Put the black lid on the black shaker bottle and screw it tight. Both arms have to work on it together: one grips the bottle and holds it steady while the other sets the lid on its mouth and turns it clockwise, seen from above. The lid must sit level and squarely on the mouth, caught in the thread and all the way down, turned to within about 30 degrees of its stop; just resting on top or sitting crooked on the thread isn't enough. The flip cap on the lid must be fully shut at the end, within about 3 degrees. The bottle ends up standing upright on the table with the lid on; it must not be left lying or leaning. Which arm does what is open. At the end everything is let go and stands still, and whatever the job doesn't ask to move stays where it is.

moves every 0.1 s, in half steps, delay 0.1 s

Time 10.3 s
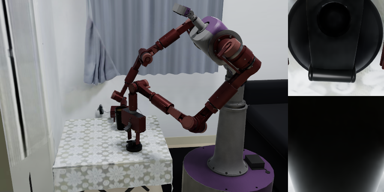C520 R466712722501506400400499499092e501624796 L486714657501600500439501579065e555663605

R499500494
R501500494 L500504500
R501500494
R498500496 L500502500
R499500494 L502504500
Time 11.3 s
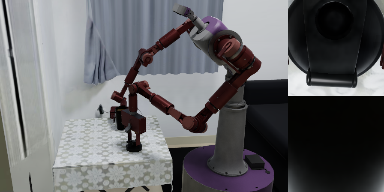C520 R466712720501506400400499499092e501625795 L486715657501600500439501579065e556663605

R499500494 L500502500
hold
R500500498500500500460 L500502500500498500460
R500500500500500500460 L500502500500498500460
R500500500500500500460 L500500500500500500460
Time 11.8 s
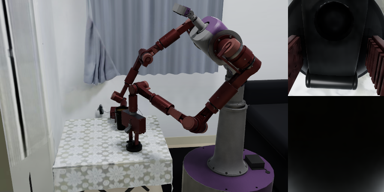C520 R466713719501506400400499499075e501625795 L486716657501600500439501579038e556664605

R500500498500500500460 L500500500500500500468
R500500498500500500460 L500500500500500500469
L500500500500500500469
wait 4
L500480500
L500460500
L491444525500506502490
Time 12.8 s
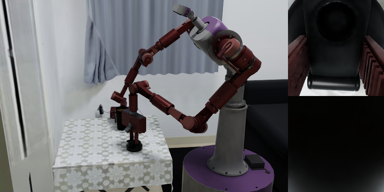C520 R466713719501506400400499499075e501625794 L486714656501600499439501579032e555663605

L485436551502512502490
L482434560502514500490
L482434560500514500490
L482432560500514500490
L482432560500514500490
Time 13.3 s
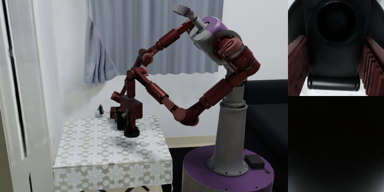C520 R466713719501506400400499499075e501625794 L482697669500600500447500585032e545656614

L480432560500514502490e447444529
L482432560500514502490e445438525
L480432558500512500490
L482432560500512500490
L488460535500508500490
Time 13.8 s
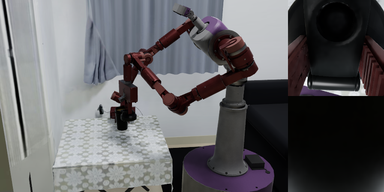C520 R466713719501506400400499499075e501625794 L477680685500600500457500590032e533642623

L497488510e488482497
Le493492487
hold
R502500496
R507500491
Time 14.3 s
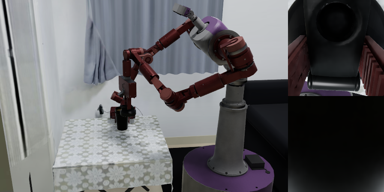C520 R466713719501506400400499499075e501625794 L477677688501600500460501592032e530638625

R507500489
R507500491
R505500492
R505500492
R505500492
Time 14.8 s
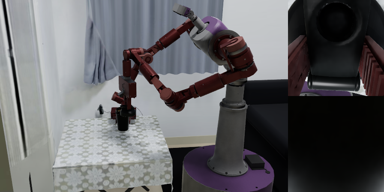C520 R468713716501506400400499499075e501624793 L477677688501600500460501592032e530638625

R505500494
R505500494
R505500494
R502500496
R502500496
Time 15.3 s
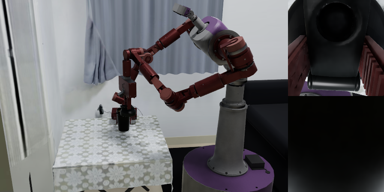C520 R469713715501506400400499499075e501624792 L477677688501600500460501592032e530638625

R502500496
R503500494
R503500494
R502500496
R504500496
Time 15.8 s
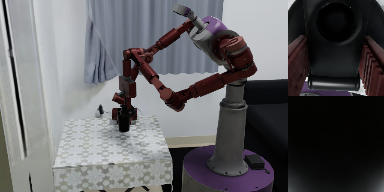C520 R470713714501506400400499499075e501623791 L477677688501600500460501592032e530638625

R504500496
R502500496
R502500496
R502500496
hold
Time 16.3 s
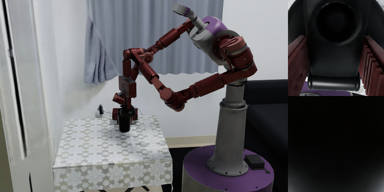C520 R470713713501506400400499499075e501623791 L477677688501600500460501592032e530638625

hold
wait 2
L499500512500502500490e496492504
L500504542500506500490e484472515
L499508572500510498490e473446527
L495510588498510496490e468426539
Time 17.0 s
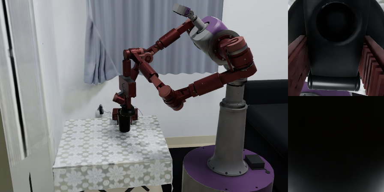C520 R470713712501506400400499499075e501623791 L477678693501600500463501593032e528633627

L487512585e467414547
L477508572500496502490e473412544
L466502553500492504490e480420540
L464498537500492504490e488434537
L474496521500492504490e496458524
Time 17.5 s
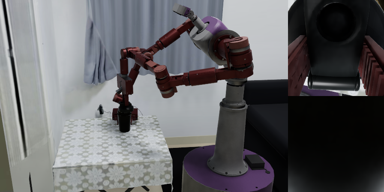C520 R470713712501506400400499499075e501623791 L472681712502600500462501593032e521614637

L489496507e497484508
hold
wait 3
L500502502
L500504502
L502504502
